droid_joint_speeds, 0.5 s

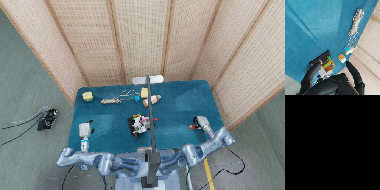R joints 23 -67 -8 -75 103 -58 200, 350 -432 69, 7 68 -73, 100 -3 7, 23, tips -30 100 109, -51 117 133, -52 87 95, -55 85 65, -70 83 53. L joints -15 -72 11 -93 74 107 9, 332 409 206, 53 -50 -69, 82 7 57, 51, tips 25 94 124, 45 132 141, 38 76 82, 48 74 63, 62 70 51. Camera -181 36 1406, 54 -2 -84, -6 -100 -1

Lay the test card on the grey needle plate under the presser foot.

[0.02, -0.08, -0.01, 0.12, 0.01, 0.10, 0.12, 0.70, 0.000, 0.000, 0.000, 0.000, 0.000, 0.000, 0.000, 0.000, 0.000, 0.000, 0.000, 0.000, 0.000, 0.000, 0.000, 0.00, 0.00, 0.00, 0.00, 0.00, 0.00, 0.00, 0.45, 0.000, 0.000, 0.000, 0.000, 0.000, 0.000, 0.000, 0.000, 0.000, 0.000, 0.000, 0.000, 0.000, 0.000, 0.000]
